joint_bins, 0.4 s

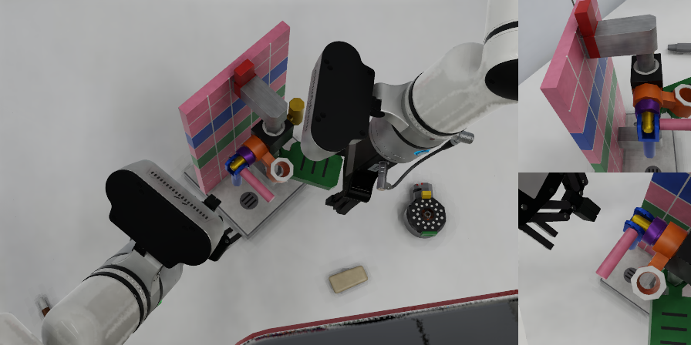R joints 61 81 -146 -91 74 59 -4, 332 -77 169, 11 24 -96, 95 -32 3, 56. L joints -5 -103 134 119 -8 -55 -6, 317 76 172, 57 -39 -73, -70 -69 -18, 0. Camera 100 55 831, 35 -6 -93, -16 -99 0

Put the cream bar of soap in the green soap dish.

129 128 121 118 123 132 128 232 128 128 128 128 128 128 128 0
